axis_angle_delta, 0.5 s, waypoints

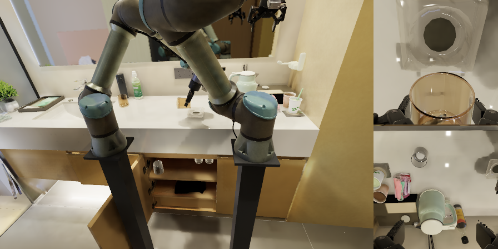R 374 -372 508, 47 2 -88, 1 100 3, 88. L 515 29 84, -1 45 -89, -100 0 0, 72. Camera -611 -147 574, 86 14 -50, 13 -99 -6

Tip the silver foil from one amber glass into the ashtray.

left position: 0.0 -1.1 0.0; rotation: 1.00 0.00 0.01 17.6; gripper: 3.2
